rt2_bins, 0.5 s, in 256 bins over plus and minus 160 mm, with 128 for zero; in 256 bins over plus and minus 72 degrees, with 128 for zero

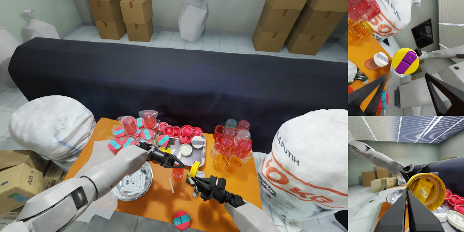R 412 -27 247, 42 85 32, 90 -42 -9, 3. L 471 27 244, -40 -92 -1, -40 16 90, 89. Base. Camera 158 60 965, 66 1 -75, 0 -100 0

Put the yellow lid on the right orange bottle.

0 125 128 128 130 126 128 255 124 121 127 127 129 128 1 128 128 128
